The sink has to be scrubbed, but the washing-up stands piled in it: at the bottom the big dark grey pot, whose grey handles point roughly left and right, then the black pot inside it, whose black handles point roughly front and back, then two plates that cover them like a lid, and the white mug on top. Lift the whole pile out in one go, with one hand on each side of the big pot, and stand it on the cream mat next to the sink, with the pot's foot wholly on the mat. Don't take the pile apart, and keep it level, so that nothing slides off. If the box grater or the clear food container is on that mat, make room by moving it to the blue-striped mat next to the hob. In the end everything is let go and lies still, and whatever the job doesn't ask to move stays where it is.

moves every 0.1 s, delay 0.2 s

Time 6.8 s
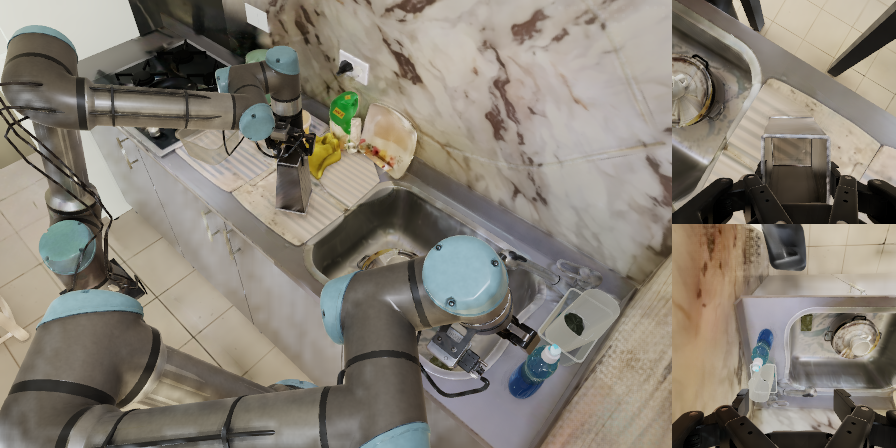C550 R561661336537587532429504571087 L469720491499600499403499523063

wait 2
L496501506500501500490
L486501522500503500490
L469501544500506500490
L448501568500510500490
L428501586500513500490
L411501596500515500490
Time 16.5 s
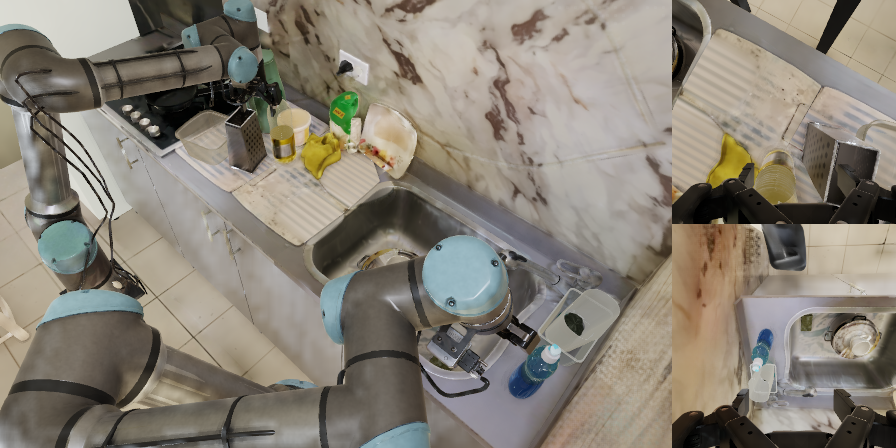C550 R561661336537587532429504571087 L448714533503600499402504521088

L593552451496472498500
L593555445496471498500
L592556440495470498500
L589558435495470498500
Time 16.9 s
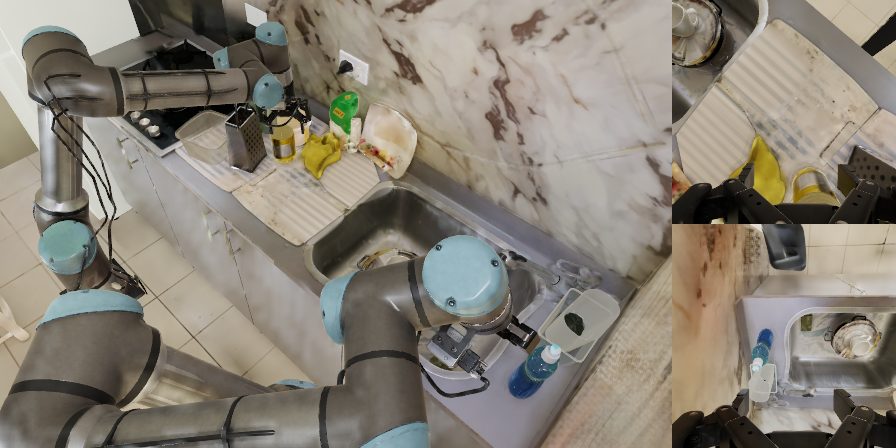C550 R561661336537587532429504571087 L467724524506600497400506501088

L586558430494470498500
L581558426494471499500
L576558424493471499500
L570557422493472500500
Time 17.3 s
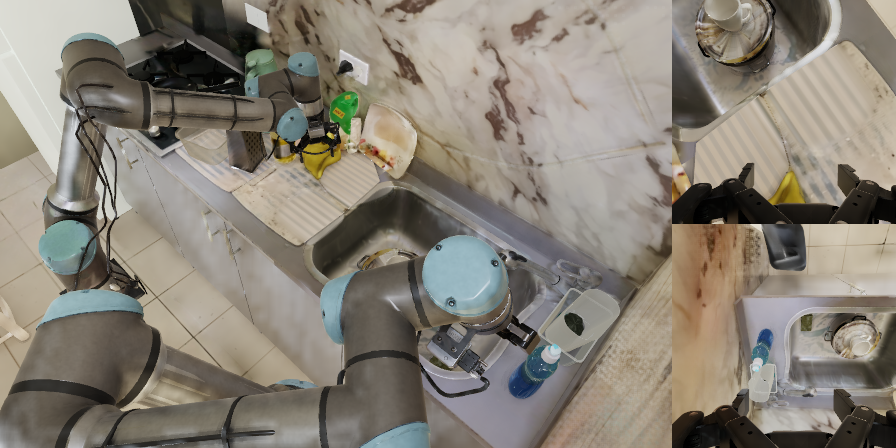C550 R561661336537587532429504571087 L491739507509599495404507473088

L564555422493473500500
L558553424494475500500
L551550427494477501500
L545546431494479501500
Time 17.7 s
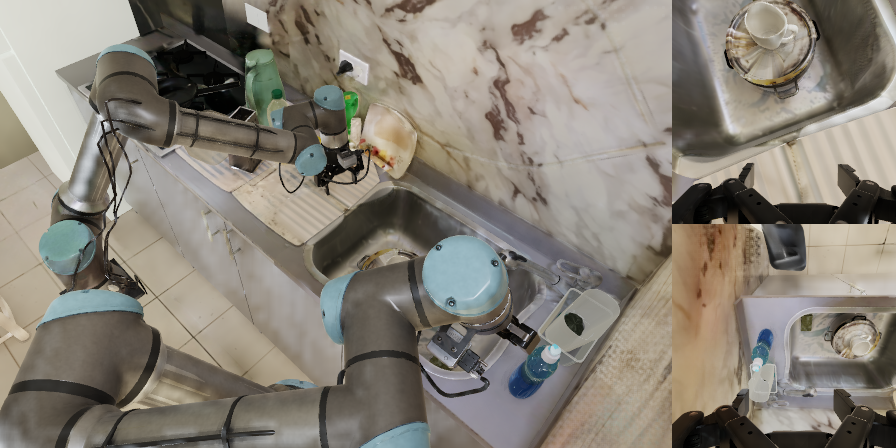C550 R561661336537587532429504571087 L506751491511599492412506454088

L538542436495481501500
L531537443495483501500
L525532451496486501500
L519525461497488501500
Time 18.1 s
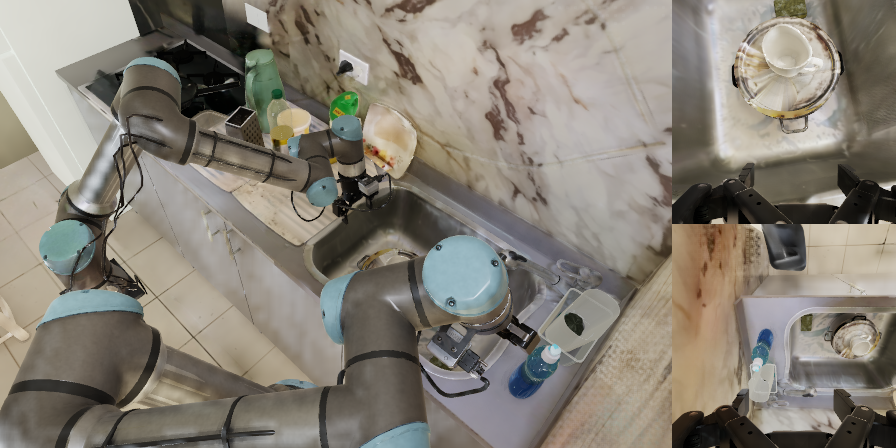C550 R561661336537587532429504571087 L518762474512599489421503438088

L513519472498492501500
L508513482498495500500
L505508490499497500500
L502505495
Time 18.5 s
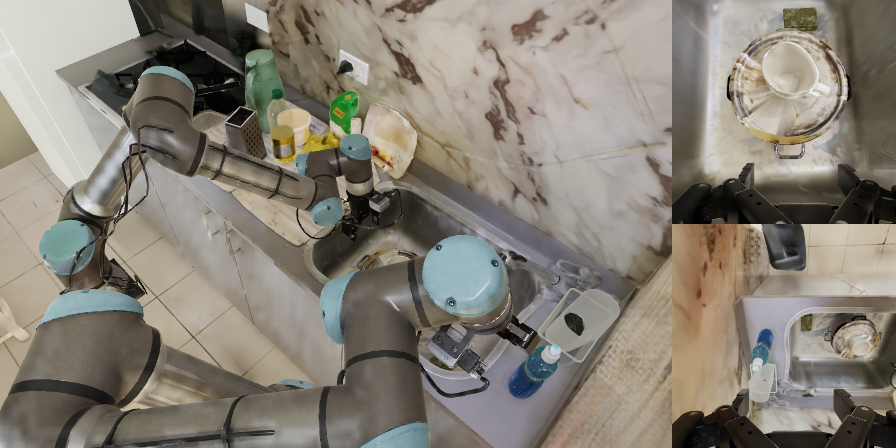C550 R561661336537587532429504571087 L523768463512599488429500430088

L501504497
L500503498
L499503499
L499503499
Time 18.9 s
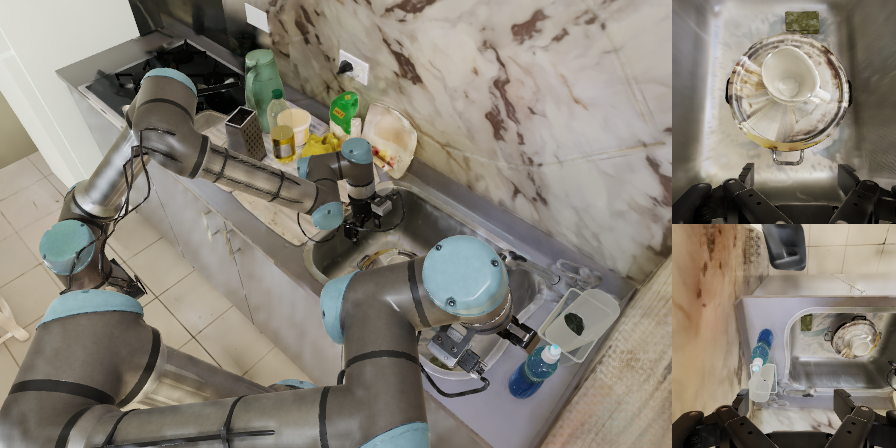C550 R561661336537587532429504571087 L524769462513598488429500429088

L499502500
hold
hold
hold
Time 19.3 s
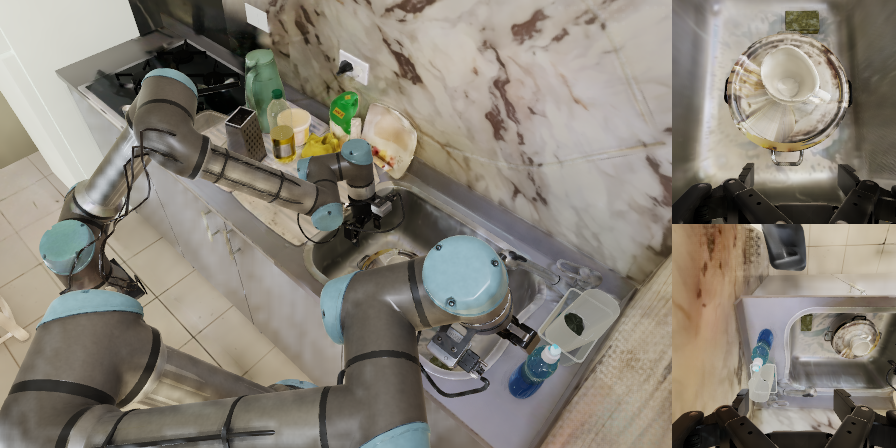C550 R561661336537587532429504571087 L523769462513598488430500429088

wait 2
R501500500
R503502502501501501500
R506504504502503503500
R511507508503506505500
R515510512504508507500
R520513516505511509500
R524517519505513511500
